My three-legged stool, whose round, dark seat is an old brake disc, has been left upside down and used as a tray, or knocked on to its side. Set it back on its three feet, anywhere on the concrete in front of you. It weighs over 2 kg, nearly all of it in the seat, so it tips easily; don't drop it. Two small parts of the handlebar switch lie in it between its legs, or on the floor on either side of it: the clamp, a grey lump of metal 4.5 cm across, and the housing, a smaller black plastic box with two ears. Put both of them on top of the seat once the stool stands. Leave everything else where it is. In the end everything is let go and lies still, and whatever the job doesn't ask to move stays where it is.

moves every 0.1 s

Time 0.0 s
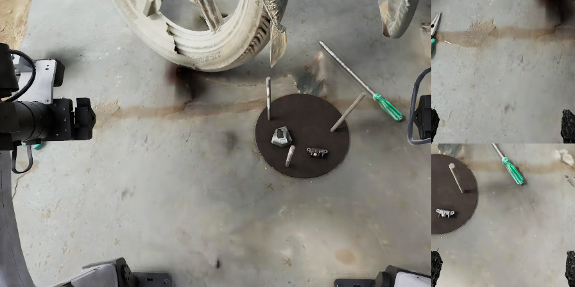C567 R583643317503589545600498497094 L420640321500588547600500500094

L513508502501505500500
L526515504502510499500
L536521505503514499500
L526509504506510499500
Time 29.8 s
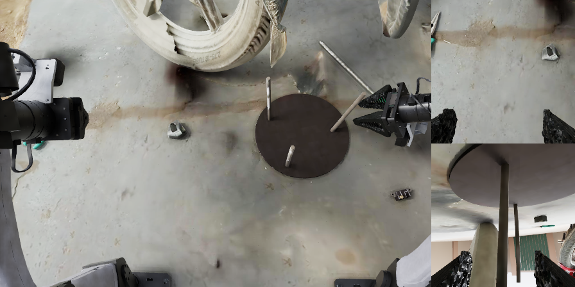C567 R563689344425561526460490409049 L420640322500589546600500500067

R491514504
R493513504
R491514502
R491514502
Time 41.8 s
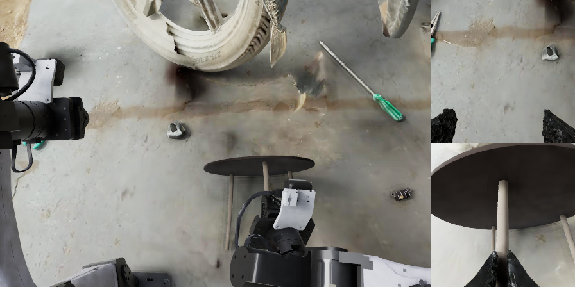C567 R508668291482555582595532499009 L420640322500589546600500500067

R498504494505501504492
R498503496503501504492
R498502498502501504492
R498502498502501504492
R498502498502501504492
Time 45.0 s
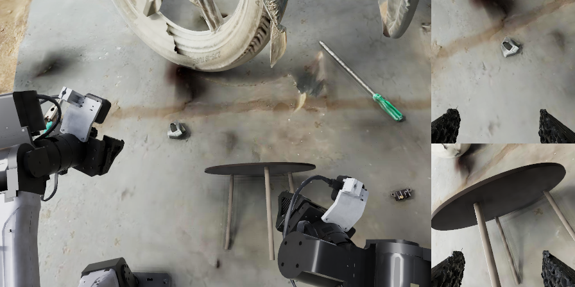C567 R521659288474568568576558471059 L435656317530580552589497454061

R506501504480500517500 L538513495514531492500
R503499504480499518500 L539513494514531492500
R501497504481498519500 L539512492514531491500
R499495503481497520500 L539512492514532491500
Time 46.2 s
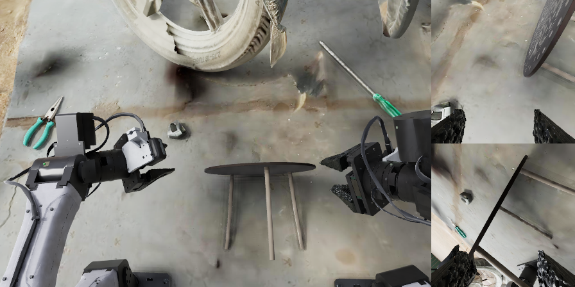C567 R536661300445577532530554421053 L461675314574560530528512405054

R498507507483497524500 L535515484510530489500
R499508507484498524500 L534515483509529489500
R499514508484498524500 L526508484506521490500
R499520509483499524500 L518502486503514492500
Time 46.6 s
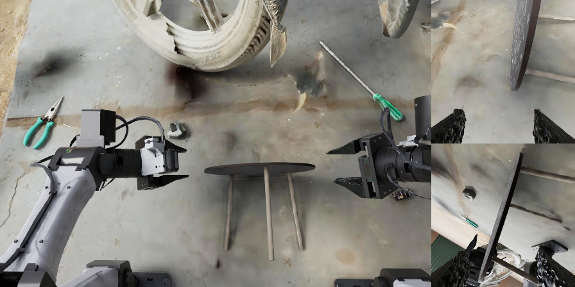C567 R539665304434571523518545413053 L468680313581556517508519402054

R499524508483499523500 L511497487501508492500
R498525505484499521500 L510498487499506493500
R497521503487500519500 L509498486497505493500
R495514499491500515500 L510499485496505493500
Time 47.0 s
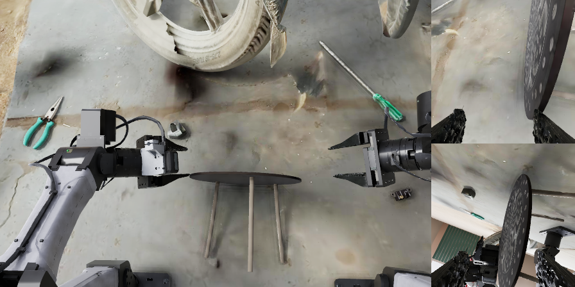C567 R542673309423562514509532406053 L469679313582554517505524403053

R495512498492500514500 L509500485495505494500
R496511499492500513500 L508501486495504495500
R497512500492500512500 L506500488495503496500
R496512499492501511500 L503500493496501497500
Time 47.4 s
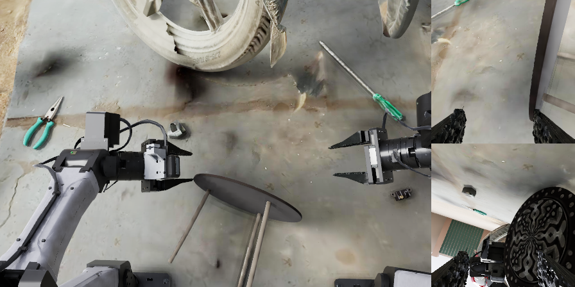C567 R543676311420558512506529404053 L471679311585551513502522402053

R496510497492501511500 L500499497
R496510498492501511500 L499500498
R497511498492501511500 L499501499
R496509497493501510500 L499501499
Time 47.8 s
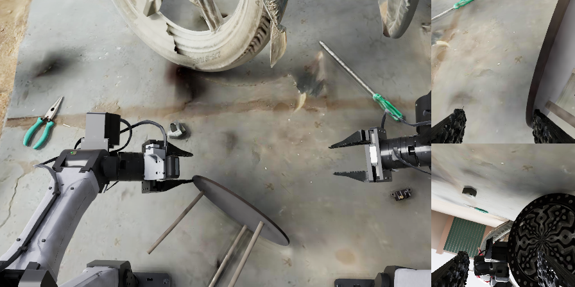C567 R543678312417555511504525403053 L471679310586550512502521402053

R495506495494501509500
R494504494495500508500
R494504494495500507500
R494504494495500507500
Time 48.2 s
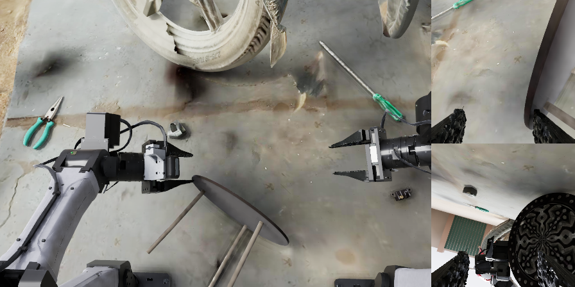C567 R543678312417554511504525403053 L471679310586550512502520402053

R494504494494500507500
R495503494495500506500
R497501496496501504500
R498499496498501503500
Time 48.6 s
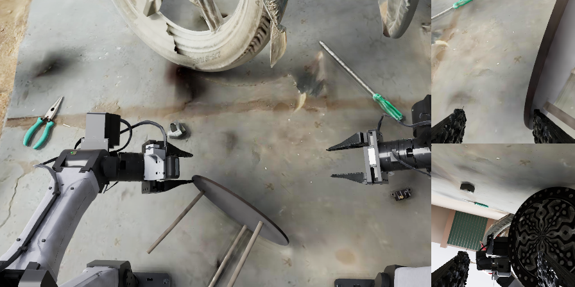C567 R542679311414551509503522402053 L471679310586550512502520402053

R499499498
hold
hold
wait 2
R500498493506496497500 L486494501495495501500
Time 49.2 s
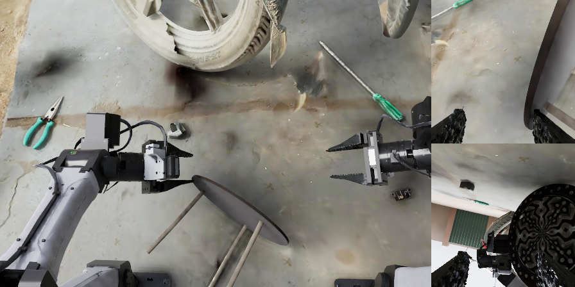C567 R542679310413549509502521402053 L471679309586550512502519402053

R500497487512492494500 L473487501490490502500
R499495482518489492500 L463479503486485502500
R500494479522487490500 L461472504486485502500
R500496483518489490500 L473479500490491502500
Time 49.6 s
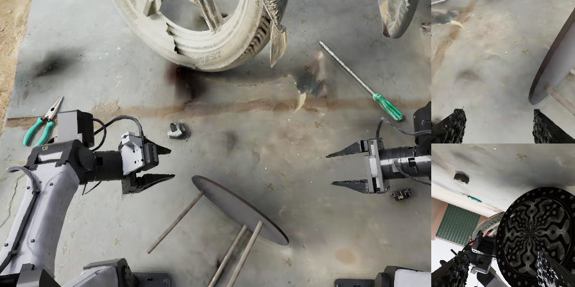C567 R541677306414551509511534407053 L460673311583552520519506402053

R501499484517490490500 L475484496489492502500
R501500485516490490500 L476488495488493502500
R501500485515490490500 L474486499489492503500
R502500489513492492500 L481488499492495503500
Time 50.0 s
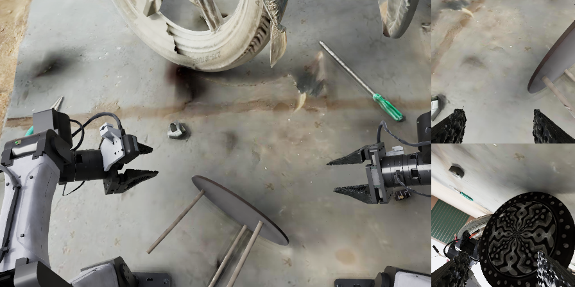C567 R541676302416554510519546413053 L452670311581554522529495405053

R502501491511493492500 L485490498493496503500
R502502491510493493500 L486492498493497502500
R501501492510494493500 L485491500494497502500
R501501493509494493500 L487492500496497502500
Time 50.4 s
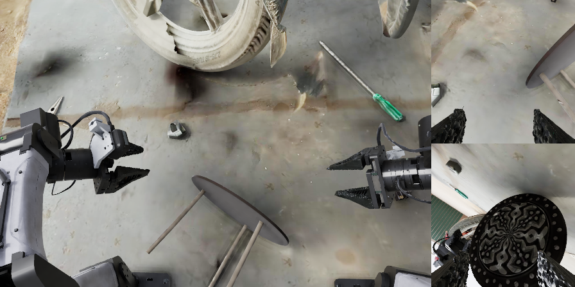C567 R541676300417555510524552418053 L449668310580556522534487407053

R502502493508495493500 L488492499497498503500
R502502494508495493500 L489493499497498503500
R501502494507495493500 L489492501497498503500
R501501494507495494500 L489493501497498502500
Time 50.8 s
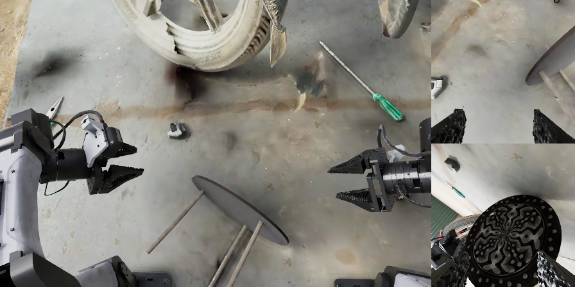C567 R541675299418557511527555421053 L446666310579557523538484409053

R501502495506496494500 L491495501498499502500
R501502496505496495500 L494496501
R501502497504497495500 L496496501
R501502498504497495500 L496496501
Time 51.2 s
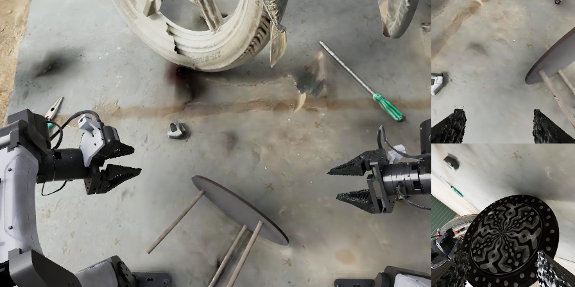C567 R541675298418557511529556422053 L445666310579557523539483410053

R501502498504498495500 L496496501
R501502498504498495500 L496496502
R501502499503498496500 L497497501
R501502501502498497500
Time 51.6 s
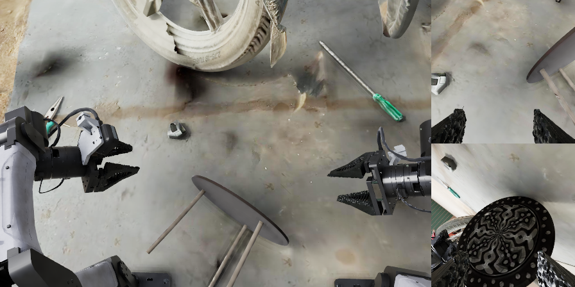C567 R541675297420559511532556424053 L444665310578558523539484409053

R501502502
R501501502
R501500502
R500500503
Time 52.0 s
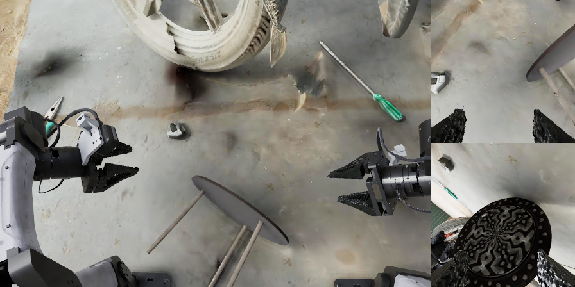C567 R542676297421560510533556424053 L444665310578559522538484409053

R500499503
R502500495507497498500 L503498500495494501500
R504500487513493496500 L506496500490489502500
R505501480518490494500 L509494500487483504500
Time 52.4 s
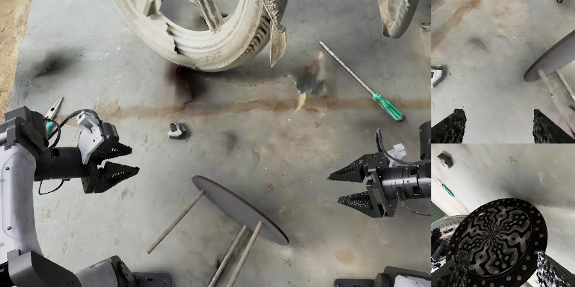C567 R542676296422561511538561431053 L445665309576561522544477413053

R505501474520488492500 L511492501487480505500
R504502473520487492500 L511492502486478505500
R503503473519487492500 L509494504484476505500
R501504474519487492500 L508495506483475505500
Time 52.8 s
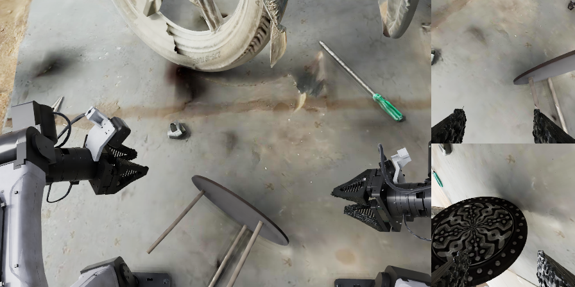C567 R543676289425564516551572452053 L449662307569568523559465427053

R500504475519487491500 L507494508485475505500
R498504477519486491500 L507491509487474506500
R498504479519487491500 L506491510488474506500
R496505481519487492500 L507491510488474506500
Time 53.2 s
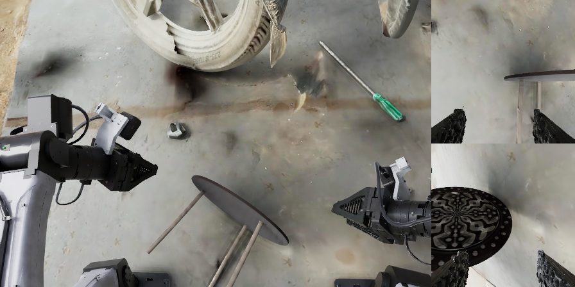C567 R543676284429567521561574473053 L453662306562576521572456446053

R495505482519487492500 L506491511489473506500
R493504483519486492500 L506492511489473506500
R492504485520486491500 L506492511490473506500
R492505488520487491500 L507494511489473505500
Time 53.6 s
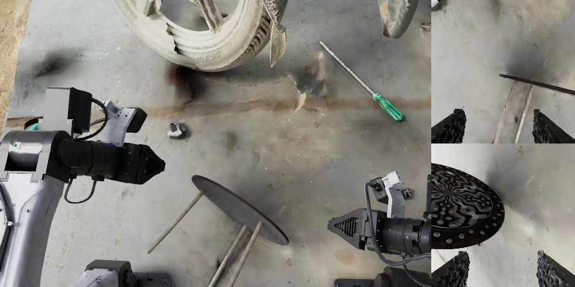C567 R541677278431568525570572498053 L456660305552583519584454470053

R492505492521488491500 L507496510488473505500
R492504498522489491500 L507499509486473505500
R492503502523490492500 L507500507486473506500
R492501506523492492500 L508501505486473506500
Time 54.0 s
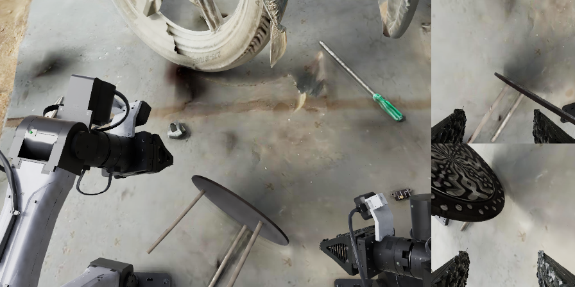C567 R536679271432568526573561531053 L460660306543589515590457500053

R492499510524494493500 L508502504486473506500
R491498512525496494500 L508503504486473506500
R490496516526498495500 L508504504486473506500
R490494518526500496500 L508505504486473505500
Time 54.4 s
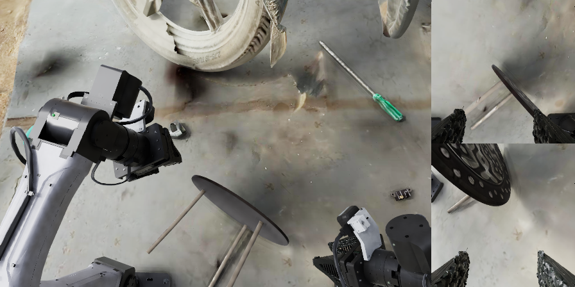C567 R533682266433569526568545558053 L463661306535593507589464527053

R489491522527502497500 L508506503486474505500
R488488523527503499500 L509507502486474506500
R487486523528503501500 L510507502486475506500
R486485522528504502500 L510508501485475506500
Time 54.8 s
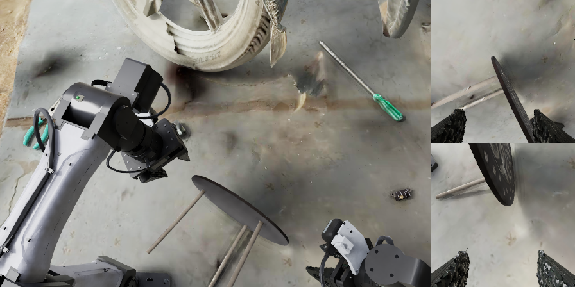C567 R530683264434569530561527574053 L466663305531595499583474549053

R485484521527503503500 L509508501486476506500
R487483521520506506500 L507506500490482505500
R488484521517507506500 L507505499492483504500
R487486516516505505500 L507504499492484504500
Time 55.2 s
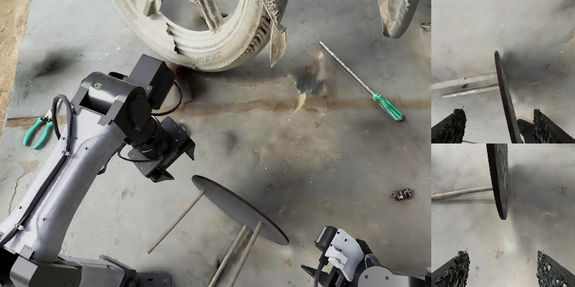C567 R527683266434564540557508582053 L468665305527596490572487568053

R485488510516501504500 L508504500491484504500
R487488510512502505500 L509506500490485504500
R490487512508505507500 L510506498490485503500
R492486511505506507500 L510505497490486503500
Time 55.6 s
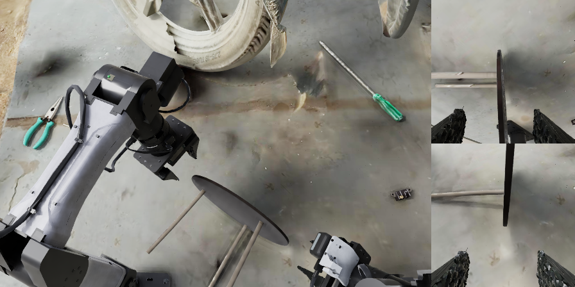C567 R526683266434561543554499584053 L470667306525596484562497578053

R492488509504505507500 L509502497493490501500
R492489508503505507500 L508500497496493500500
R492489507503504507500 L506500496498496500500
R492490506502503506500 L506500496
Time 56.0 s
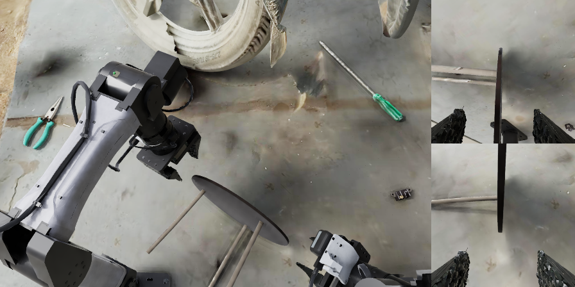C567 R525681268434559546557499582053 L470668306524595482557501582053

R494492504501502505500 L506500497
R496495502500501504500 L505500497
R498497501 L504500498
L503500499
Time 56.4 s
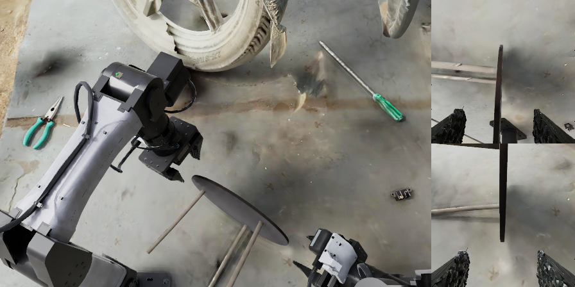C567 R523680268432556547557500582053 L471667305525595482556502583053

hold
hold
hold
hold
R493506504 L503510498
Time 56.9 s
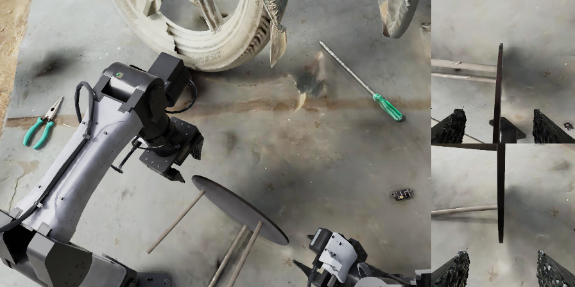C567 R523680269432556548558500581053 L472668305525595481556502583053

R487511508 L505519496
R483514509 L506525495
R483509501499495500500 L505517499
R481504498499494502500 L506511503504499497500
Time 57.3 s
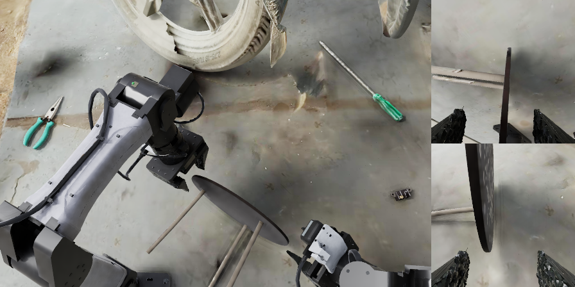C567 R521684273435557551561498579053 L473674302523595477556506582053

R482502498499494503500 L505509503505499497500
R484504500499495502500 L505511500504499497500
R486505500499496501500 L504510500504499498500
R486504499499496502500 L504508501504499498500
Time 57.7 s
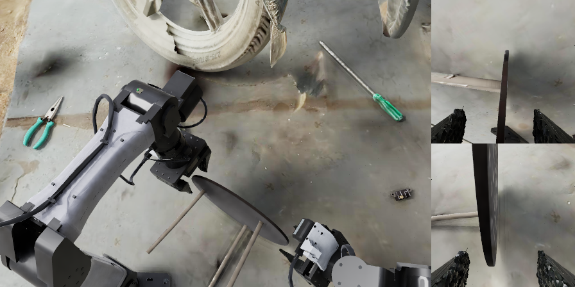C567 R518686274434556550560498580053 L474678302523595478556505583053

R487504499499496502500 L504507501504500498500
R488504500498497502500 L503508500504500498500
R489503500498497502500 L503508500504500498500
R490501498499497501500 L502505501504499498500
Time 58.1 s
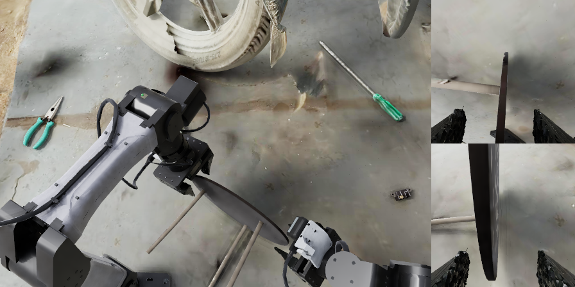C567 R516687275434556550559499580053 L475680301524595478556505583053

R493500497499497501500 L502502502504500498500
R494500496499497501500 L501500503503500498500
R495500496499497501500 L500500502503500498500
R496500496498497501500 L500500501503500498500
